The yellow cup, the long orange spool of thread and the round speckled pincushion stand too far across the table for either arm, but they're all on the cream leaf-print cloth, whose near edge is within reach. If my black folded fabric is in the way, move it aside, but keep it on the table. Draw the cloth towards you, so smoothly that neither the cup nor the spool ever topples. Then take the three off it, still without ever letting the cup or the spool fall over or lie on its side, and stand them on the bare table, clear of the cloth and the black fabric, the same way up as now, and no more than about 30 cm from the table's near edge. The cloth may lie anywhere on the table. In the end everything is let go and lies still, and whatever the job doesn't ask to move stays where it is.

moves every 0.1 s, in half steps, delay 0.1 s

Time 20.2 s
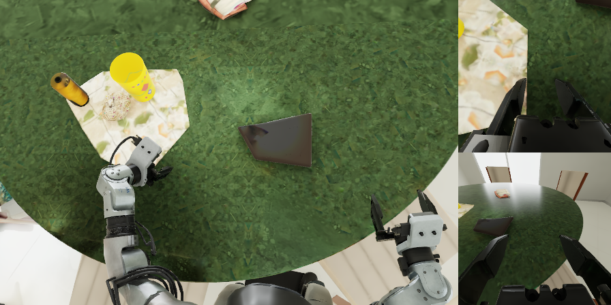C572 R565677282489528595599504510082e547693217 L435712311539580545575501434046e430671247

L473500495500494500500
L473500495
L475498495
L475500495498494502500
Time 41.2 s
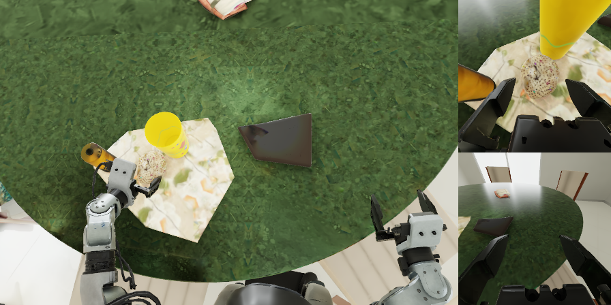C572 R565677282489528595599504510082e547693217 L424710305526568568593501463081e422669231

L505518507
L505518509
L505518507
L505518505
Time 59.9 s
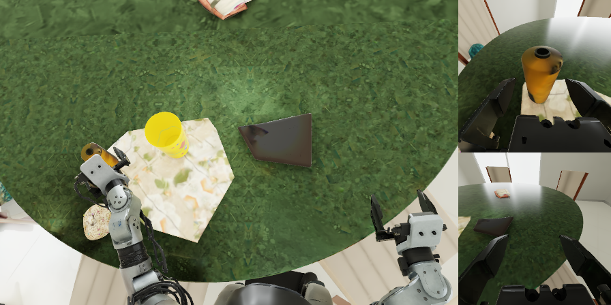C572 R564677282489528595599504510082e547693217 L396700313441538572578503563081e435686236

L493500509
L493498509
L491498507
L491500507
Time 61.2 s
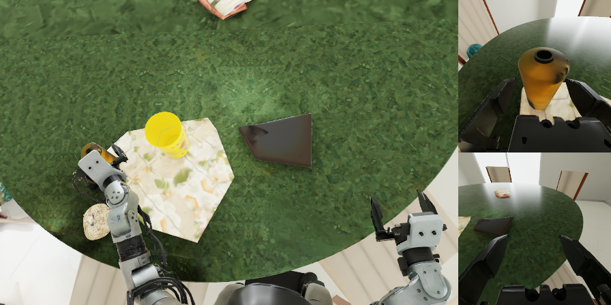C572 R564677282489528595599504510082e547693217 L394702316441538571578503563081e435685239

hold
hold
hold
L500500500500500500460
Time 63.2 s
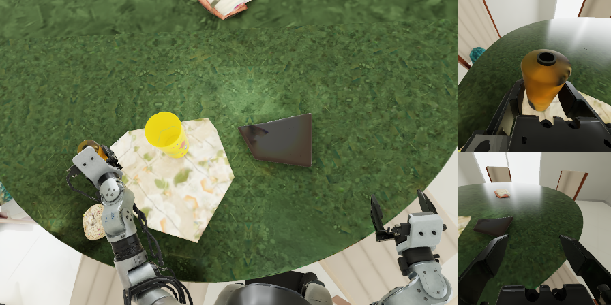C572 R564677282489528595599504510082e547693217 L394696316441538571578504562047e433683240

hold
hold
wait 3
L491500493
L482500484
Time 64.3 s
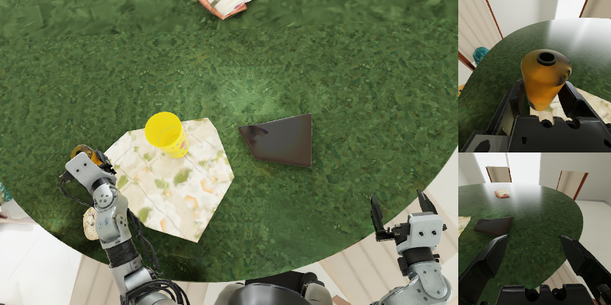C572 R564677282489528595599504510082e547693217 L390696312441538571578503563047e431682236

L475498479
L473496479
L473496479
L473498477
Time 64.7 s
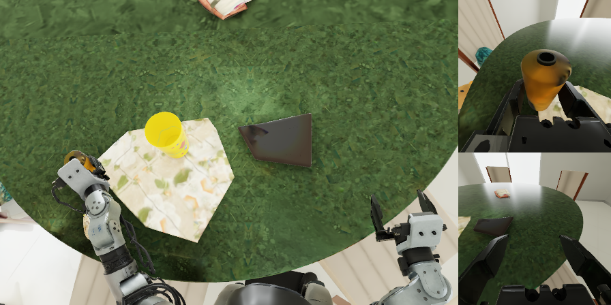C572 R564677282489528595599504510082e547693217 L385696308441538571578504562047e430682234

L477500481502500500490
L477500481
L475500479
L471498477
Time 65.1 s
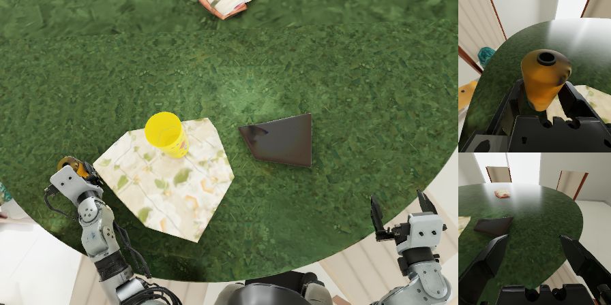C572 R564677282489528595599504510082e547693217 L382696305442538572578503562047e428681231

L471498477
L473498479
L475500479
L477500481
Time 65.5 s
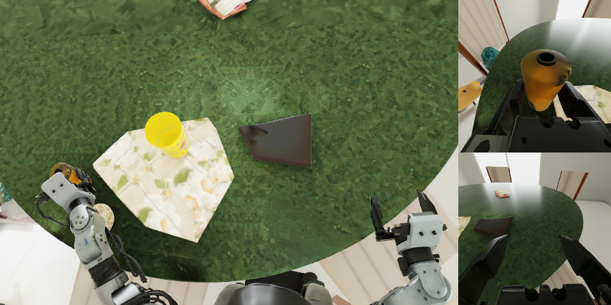C572 R564677282489528595599504510082e547693217 L378696302442538572578503562047e427680229

L480500482
L480500484
L484498488
L487504490
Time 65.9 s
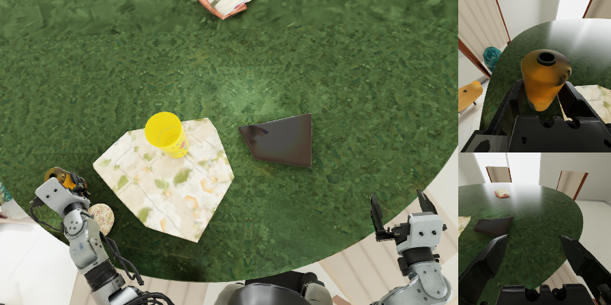C572 R564677282489528595599504510082e547693217 L375696299442538572578503562047e426679227

L489506491
L489510489
L489512489
L489512489
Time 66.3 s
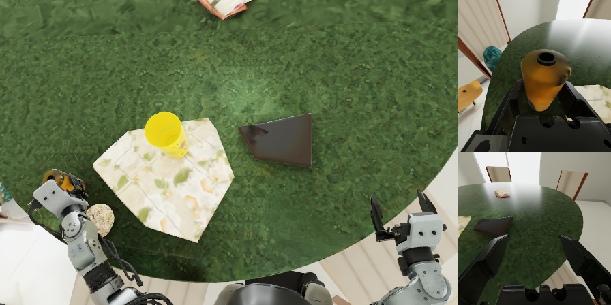C572 R564677282489528595599504510082e547693217 L374697299442538572579502562047e426679227

L488512487
L490512487
L491512489
L491512489
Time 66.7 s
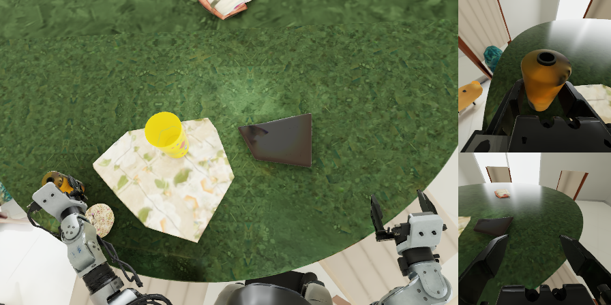C572 R564677282489528595599504510082e547693217 L373698298442538572579502562047e426679226

L491512491
L493514493
L495516495
L498516496
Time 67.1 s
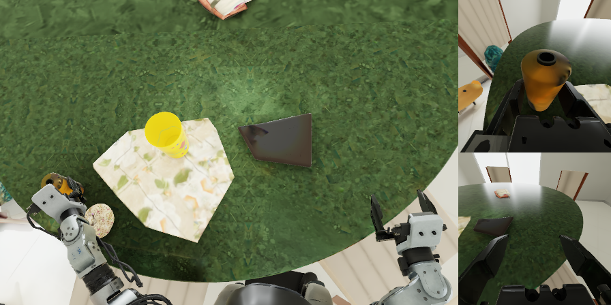C572 R564677282489528595599504510082e547693217 L372699297442538572578502562047e426680226

L498514496
L498514496
L498514496
L499512496
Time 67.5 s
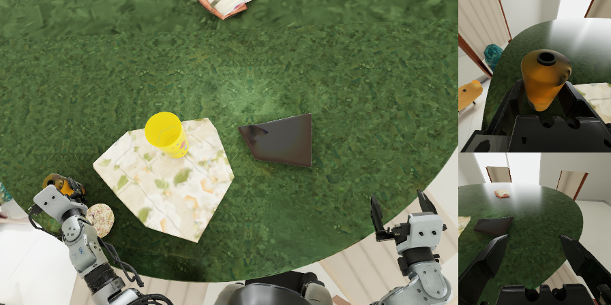C572 R564677282489528595599504510082e547693217 L372701297442538572578502562047e427680226

L499508496
L499506496
L499506496
L499506496
L499506496
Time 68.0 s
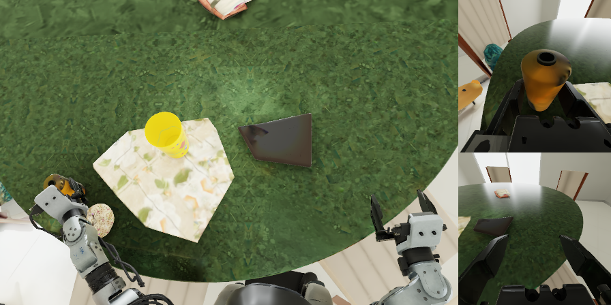C572 R564677282489528595599504510082e547693217 L372701297442537572578502562047e427680226

L500506498
L500506498
L500506498
L500504498
L500504498
L500504498
L500504498
L500504498
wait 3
L500502498500500500536
L500502500500500500536
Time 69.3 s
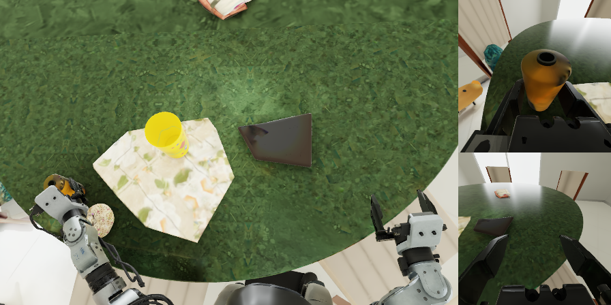C572 R564677282489528595599504510082e547693217 L372702297441538572578502562052e427680226

L500494502502500502526
L499486506502502504507
L508484497
L514482486
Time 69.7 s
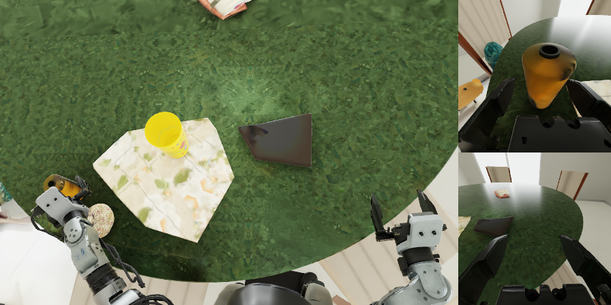C572 R564677282489528595599504510082e547693217 L372703296442538572578503562081e427681225

L520480479
L520482481
L520482481
L520482479
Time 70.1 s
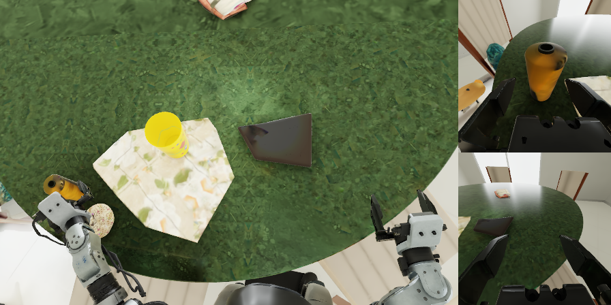C572 R564677282489528595599504510082e547693217 L375701292441538572578504562081e428682221

L521482477
L521482477
L520482479
L524484485504504499500
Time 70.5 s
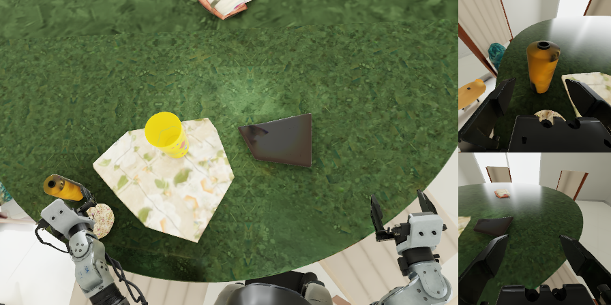C572 R564677282489528595599504510082e547693217 L379699288442538572578504562081e429683216

L527484489504506499500
L531486490504510499500
L531486490504510499500
L533488490504512499500
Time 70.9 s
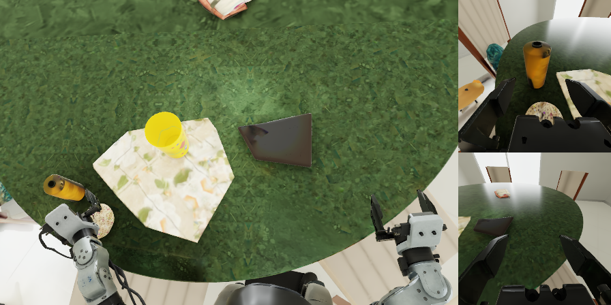C572 R564677282489528595599504510082e547693217 L384697286445537575581503558081e430683211

L525488493504508499500
L524490501504512499500
L527492509506514499500
L530496512506518499500
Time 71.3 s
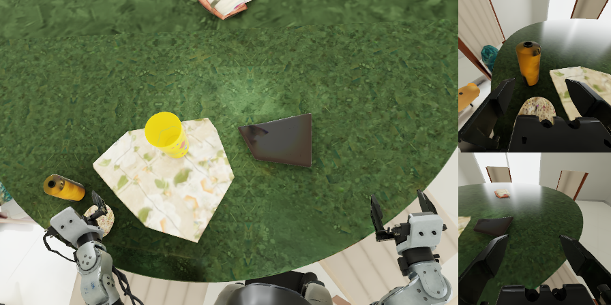C572 R564677282489528595599504510082e547693217 L388696286450536579585502552081e431683208

L534494514506520501500
L528494511504516501500
L528494511504516501500
L528496511504518501500
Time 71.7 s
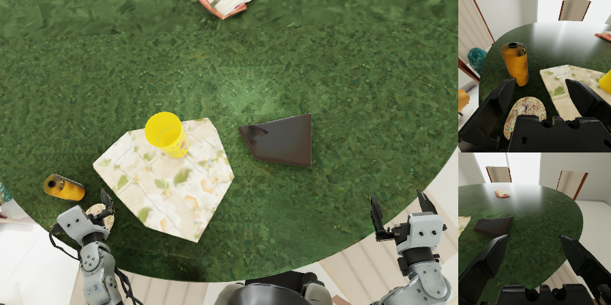C572 R564677282489528595599504510082e547693217 L393696288459534584590500544081e431683207

L532496510504520501500
L532496512504520501500
L528496511504516501500
L526496511504516501500
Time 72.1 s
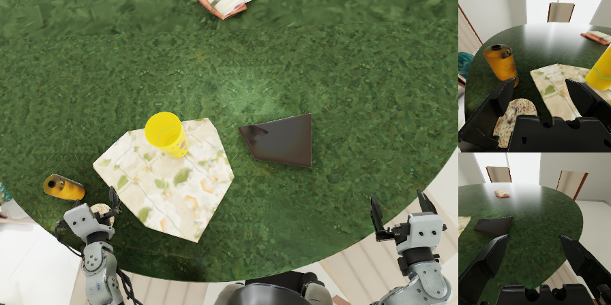C572 R564677282489528595599504510082e547693217 L399696290469532589594499533081e431683207

L528494511504516501500
L532494512504518501500
L532494512504520501500
L528494511504518501500
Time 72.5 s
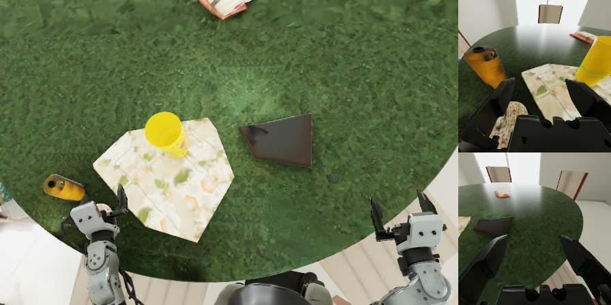C572 R564677282489528595599504510082e547693217 L404695292478531593597499524081e431683207

L525496509504516501500
L525498509502516502500
L528498513502518502500
L530498512504520501500e503506508
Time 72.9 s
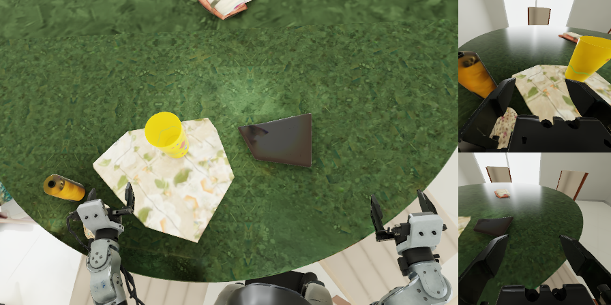C572 R564677282489528595599504510082e547693217 L410695295490529595599499511081e431683207

L526498511504516501500e505508507
L523502509504516501500
L525506509502516502500
L528506513504518501500
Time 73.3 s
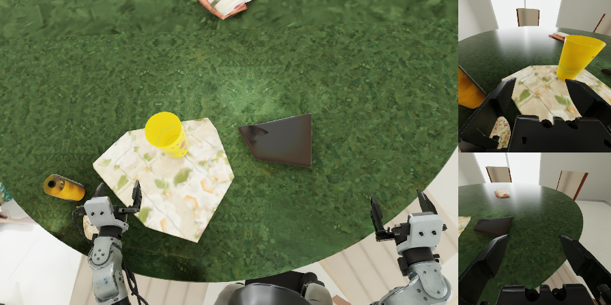C572 R564677282489528595599504510082e547693217 L415695296498527596600499502081e431683209

L530504514504518501500
L528504513504516501500
L526508511504516501500
L525512509504516501500
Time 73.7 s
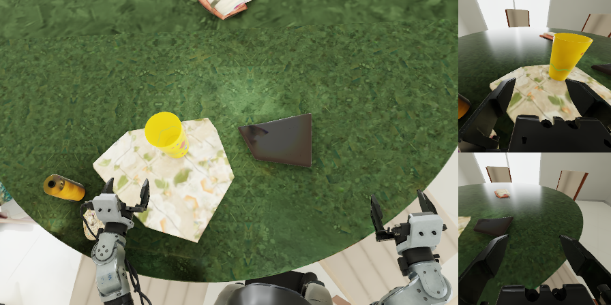C572 R564677282489528595599504510082e547693217 L420697299508526596600499492081e431684210

L526514511504516501500
L528516511504518501500
L528516511504518499500
L519512508504512499500
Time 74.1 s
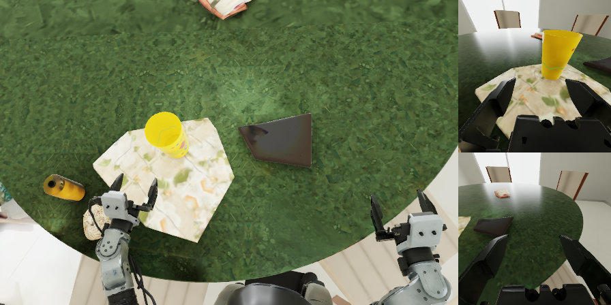C572 R564677282489528595599504510082e547693217 L425699300518524595598500481081e432685212

L519512508504512499500
L519512510504512501500
L522514511502512500500
L519514510502510500500
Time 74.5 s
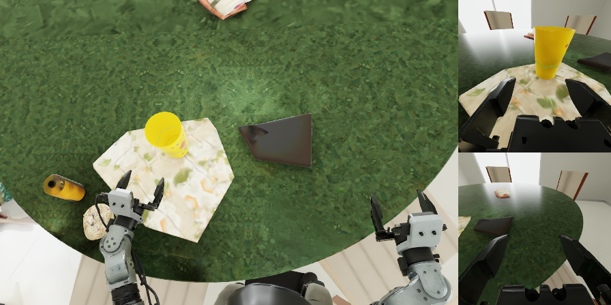C572 R564677282489528595599504510082e547693217 L428702302526522594597500474081e432686215

L517512508502510500500
L515510508504510501500
L515510508502508500500
L513508506502508500500
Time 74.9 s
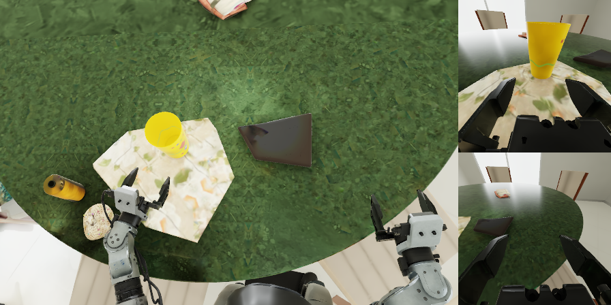C572 R564677282489528595599504510082e547693217 L432704304532522592595500468081e433687217

L513508504502506500500
L509504507
L509502511
L507500511
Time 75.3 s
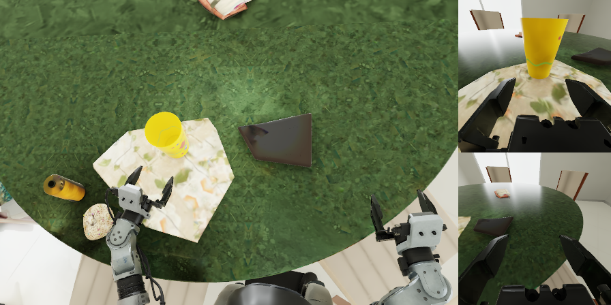C572 R564677282489528595599504510082e547693217 L433706305534521592594501465081e433688219

L505500509
L503500510
L503500510
L505500509
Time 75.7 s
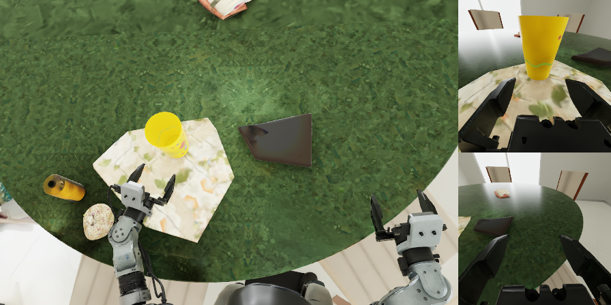C572 R564677282489528595599504510082e547693217 L434706306534521591594500465081e434688220

L505498509
L505498509502502500500
L505500509
L503500510
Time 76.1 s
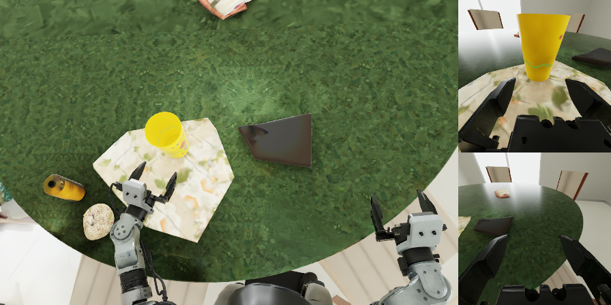C572 R564677282489528595599504510082e547693217 L435707308534522591594500465081e434688221

L505498509
L505498509
L503496508
L503496506
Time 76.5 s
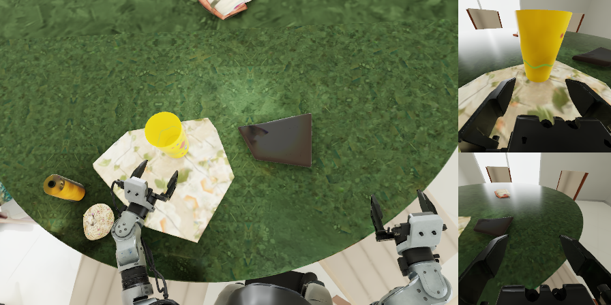C572 R564677282489528595599504510082e547693217 L435707309535522591593500464081e434688223

L501494504
L502494504
L502494504
L501494504
L500494502
hold
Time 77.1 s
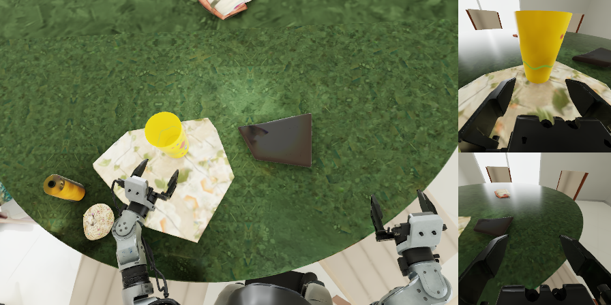C572 R564677282489528595599504510082e547693217 L436707309535521591593501464081e434688223

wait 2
L503500512
L507504523
L508508529
L507514527500500498500
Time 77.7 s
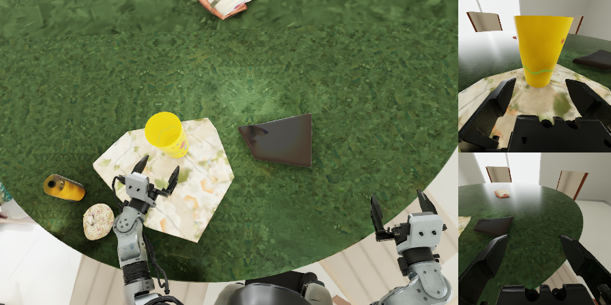C572 R564677282489528595599504510082e547693217 L437706312535520591593501464081e435689226

L509512527
L509512525
L513514521
L510512519
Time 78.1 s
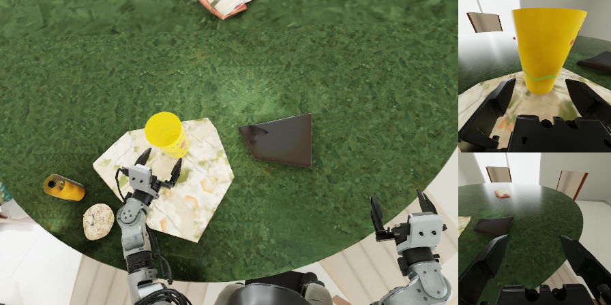C572 R564677282489528595599504510082e547693217 L438707317535519592593501464081e436689231

L510512519
L510510517
L510510515
L512508513
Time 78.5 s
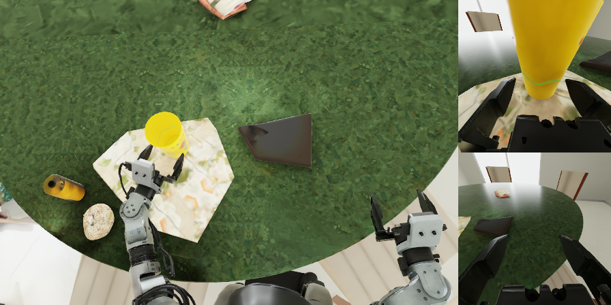C572 R564677282489528595599504510082e547693217 L439708320535519592593501464081e437689234

L512508513
L511508511
L509506511
L509506509
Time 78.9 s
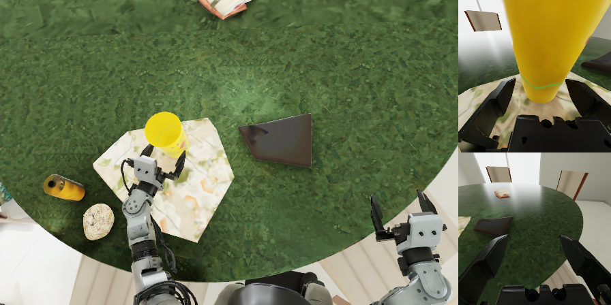C572 R564677282489528595599504510082e547693217 L440709322535520592593501464081e438688236

L509506509
L509504509
L511504511
L511504509
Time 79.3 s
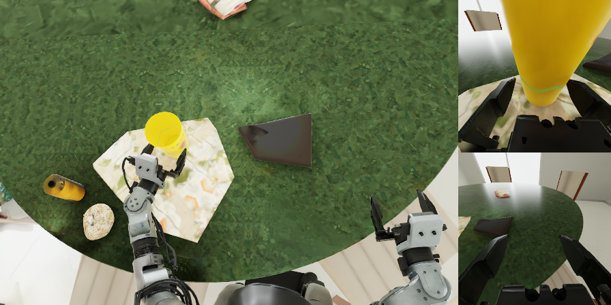C572 R564677282489528595599504510082e547693217 L440709324535520592594501465081e439688238

L511504509
L511504509
L511504511
L511506511
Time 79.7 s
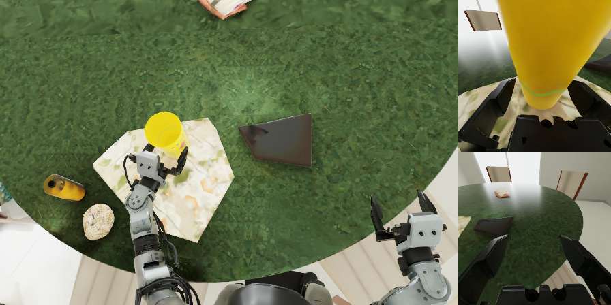C572 R564677282489528595599504510082e547693217 L440709325535520592594501465081e439688239

L511506511
L511504507
L508502503
L508502501
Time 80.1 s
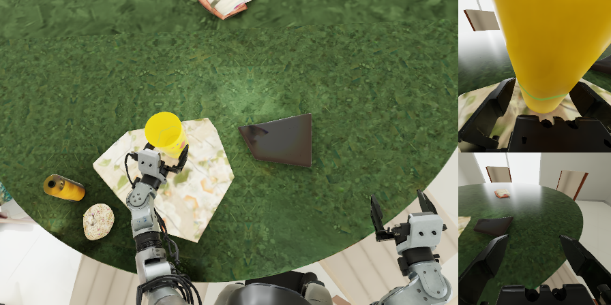C572 R564677282489528595599504510082e547693217 L441710327534520592594501465081e440688241

L508502501
L508502501
L506500501
L504500501
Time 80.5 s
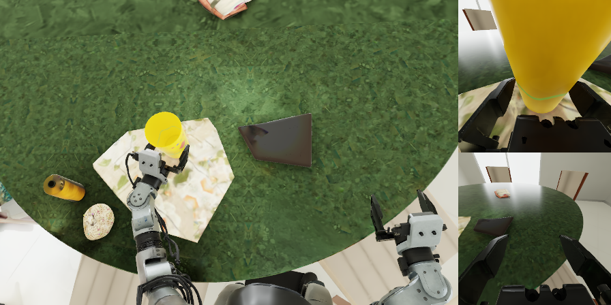C572 R564677282489528595599504510082e547693217 L442710327535520592593501464081e440688241

hold
hold
hold
L500500500500500500479
